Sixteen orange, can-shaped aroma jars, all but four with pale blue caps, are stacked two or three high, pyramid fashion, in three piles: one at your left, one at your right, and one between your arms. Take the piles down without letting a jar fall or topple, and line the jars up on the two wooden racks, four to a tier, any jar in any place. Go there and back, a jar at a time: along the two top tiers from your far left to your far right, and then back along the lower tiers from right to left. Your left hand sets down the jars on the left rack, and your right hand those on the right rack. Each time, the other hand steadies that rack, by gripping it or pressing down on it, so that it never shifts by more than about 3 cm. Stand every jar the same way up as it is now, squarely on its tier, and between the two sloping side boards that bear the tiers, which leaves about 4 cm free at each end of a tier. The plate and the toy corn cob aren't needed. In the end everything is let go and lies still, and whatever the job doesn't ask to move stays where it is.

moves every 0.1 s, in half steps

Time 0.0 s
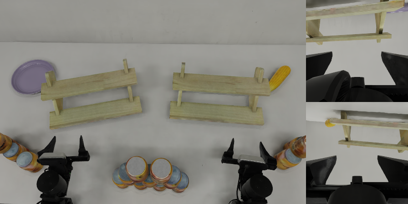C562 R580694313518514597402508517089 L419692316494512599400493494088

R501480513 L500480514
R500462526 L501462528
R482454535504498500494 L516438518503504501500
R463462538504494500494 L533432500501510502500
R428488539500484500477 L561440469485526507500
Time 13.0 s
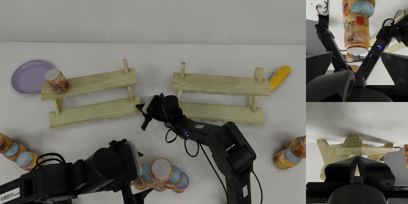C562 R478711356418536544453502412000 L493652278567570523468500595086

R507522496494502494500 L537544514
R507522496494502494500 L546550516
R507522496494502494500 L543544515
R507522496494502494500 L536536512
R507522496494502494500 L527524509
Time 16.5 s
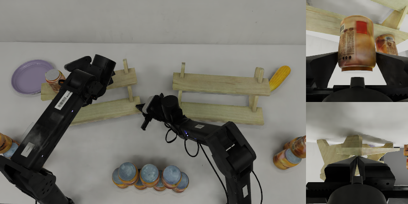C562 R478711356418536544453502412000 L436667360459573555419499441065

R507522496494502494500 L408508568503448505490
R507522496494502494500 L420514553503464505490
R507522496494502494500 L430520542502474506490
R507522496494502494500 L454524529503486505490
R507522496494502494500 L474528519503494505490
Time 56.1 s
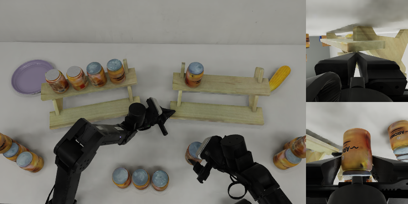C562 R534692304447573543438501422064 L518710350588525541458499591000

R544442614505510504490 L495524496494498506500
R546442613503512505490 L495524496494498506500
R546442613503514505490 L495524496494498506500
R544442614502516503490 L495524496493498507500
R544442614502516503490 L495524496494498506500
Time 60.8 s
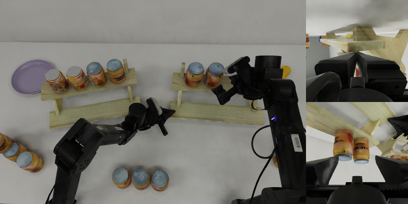C562 R554665351459573555420500440080 L518710350587526541457499590000

R441536388504476502505 L495524496494500506500
R438538395504474502500 L495524496494500506500
R436540396504474502500 L494524494494500506500
R435540394504474502500 L494524494494498506500
R437540393506474501505 L495524496494498506500
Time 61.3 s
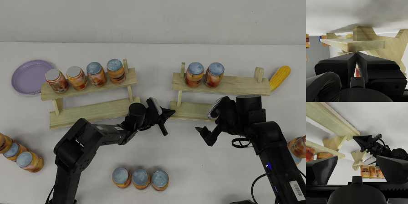C562 R538677323447573544436500423084 L518710350587525541458499591000

R441540396504476502505 L495524496494500506500
R442540397504478502500 L495524496493500507500
R441542396504478502500 L494524494493500507500
R441542396502482503500 L494524494494498506500
R442542397502484503500 L495524496494498506500
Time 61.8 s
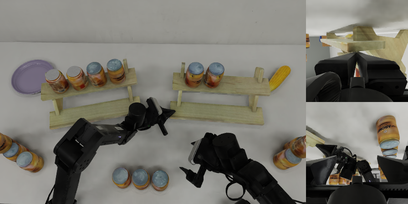C562 R523689294438572532455501411087 L518710350588526541458499591000

R445538407502490503500 L495524496494498506500
R449534416502494503500 L494524494494498506500
R461522439 L494524494494498506500
R470514457502506506500 L495524496494500506500
R485502484502508506500 L495524496494500506500
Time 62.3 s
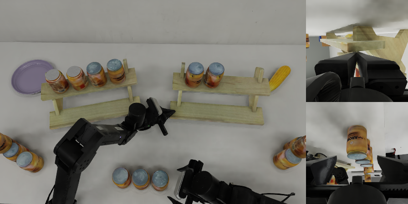C562 R513698276436572527462501407087 L518710350587526541458499591000

R494494499500506504500 L494524494494500506500
R496492505500504504500 L494524494494498506500
R498492504 L495524496494498506500
R498492504 L495524496494500506500
R498492504 L495524496493500507500
R499494503 L494524494493500507500
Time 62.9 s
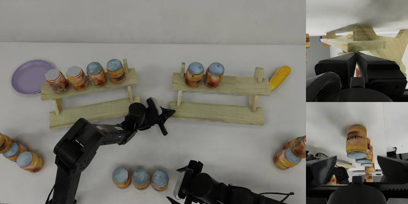C562 R513697276436572528461501408087 L518710350588526541458499591000

R498496501 L494524494494498506500
L495524496494498506500
L495524496494498506500
L494524494494498506500
L495524496494498506500
L495524496494500506500
R489514505 L494524494494500506500
R476530511 L494524494494500506500
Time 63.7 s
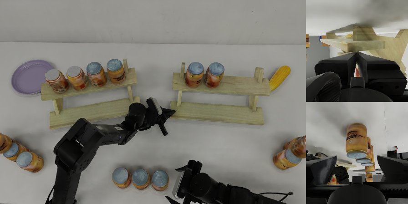C562 R511699277436571528460501408087 L518710350588525541458499591000

R463544516 L495524496494498506500
R455548519 L495524496494498506500
R457540518 L495524496494498506500
R463532516 L495524496494498506500
R473522510 L495524496494498506500
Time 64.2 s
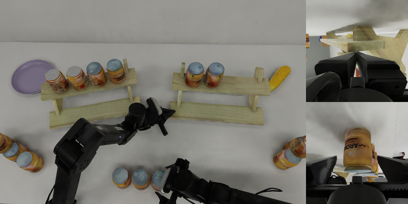C562 R503709281437572529459501409087 L518710350588525541458499591000

R481514507 L495524496494498506500
R489506502501498502460 L495524496494498506500
R497502499501498502460 L495524496494498506500
R499502498500498500471 L495524496494498506500
R501502497499498498480 L495524496494498506500
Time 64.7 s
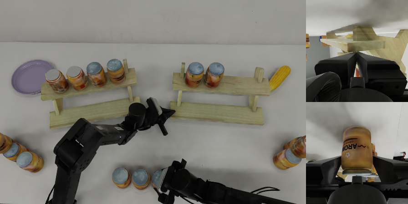C562 R501711282436571529460501409065 L518710350588525541458499591000

R502502499499498498480 L495524496494498506500
R502504499500500500480 L495524496494498506500
R506486498 L495524496494498506500
R512468497 L495524496494498506500
R530444514 L495524496494498506500
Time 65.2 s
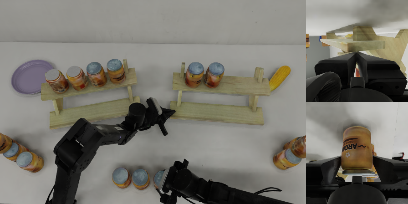C562 R503709281437572528460501408065 L518710350588525541458499591000

R544426536499504503490 L495524496494498506500
R565432561501508502490 L495524496494498506500
R579444575500510500490 L495524496494498506500
R583452582502510499490 L495524496494498506500
R580452584504510502490 L495524496494498506500
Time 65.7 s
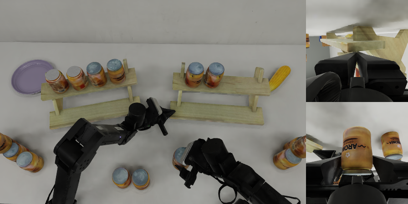C562 R520695298441573536448501414065 L518710350588525541458499591000

R576452586502510503490 L495524496494498506500
R576452586502510503490 L495524496494498506500
R576450586503512505490 L495524496494498506500
R576450586503512505490 L495524496494498506500
R575450588505512504490 L495524496494498506500
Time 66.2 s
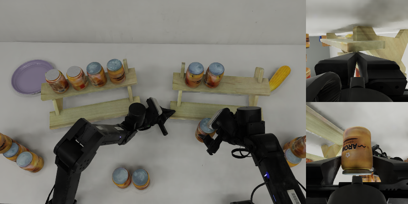C562 R542685321448573545435500424065 L518710350588525541458499591000

R575452588504514502490 L495524496494498506500
R576452589502514503490 L495524496494498506500
R576452589503514505490 L495524496494498506500
R576452589503514505490 L495524496494498506500
R573452589502514506490 L495524496494498506500
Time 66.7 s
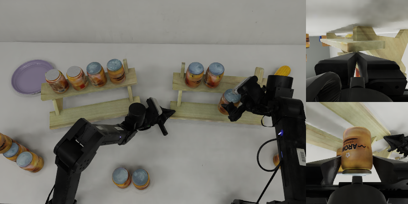C562 R565674346458573554422502438065 L518710350588525541458499591000

R565456584502512506490 L495524496494498506500
R559460578502508506490 L495524496494498506500
R535474573502504506490 L493524497494498506500
R515486571502504506490 L495524496494498506500
R488510562500502504490 L495524496494498506500
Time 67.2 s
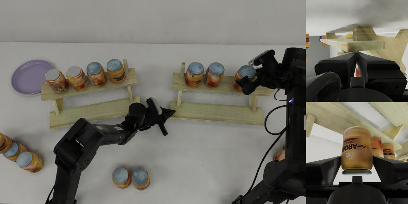C562 R577669366463573558417501445065 L518710350588525541458499591000

R471526554500502504490 L495524496494498506500
R474534538 L495524496494498506500
R485536524 L495524496494498506500
R497526514 L495524496494498506500
R498512511 L495524496494498506500
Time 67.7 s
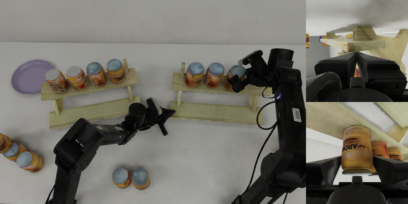C562 R574677371462573557416500445065 L518710350588525541458499591000

R496506505 L495524496494498506500
R497504502 L494524494494498506500
R497504502 L495524496494498506500
R497504502 L495524496493500507500
R496504500 L495524496493500507500
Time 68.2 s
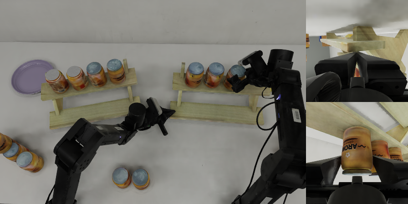C562 R574677372462572559416501445065 L518710350587526541458499591000

R496504500 L494526494494498506500
R498504501 L494524494494498506500
L495524496494498506500
R496502500 L495524496493500507500
L495524496493500507500
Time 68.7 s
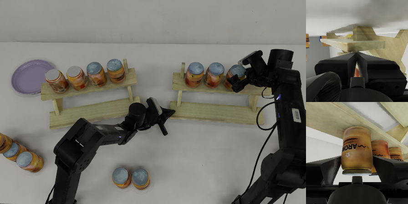C562 R574677372462571559416501445065 L518710350588526541458499591000

L494524494494498506500
L494524494494498506500
L495524496494498506500
L495524496494500506500
L494524494494500506500
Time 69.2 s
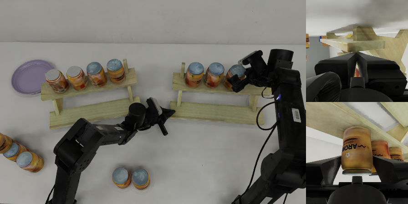C562 R573677372462571559416501445065 L518710350587526541458499591000

R500502500500500500514 L494524494494500506500
R500502500500500500514 L494524494494500506500
R502502499500500500510 L494524494494500506500
R504496500 L496524493494500506500
R504494500 L496524493494500506500
R503494501 L495524496494500506500
R507472493 L494524494494500506500
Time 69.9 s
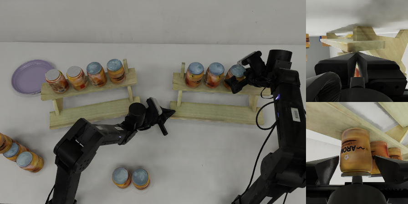C562 R573678372461571558417500445077 L518710350588526541458499591000

R512450485 L496524493494500506500
R513430465 L494524494494498506500
R512424448 L495524496494498506500
R496448422496492500500 L495524496494498506500
R484478404496488500500 L494524494494500506500
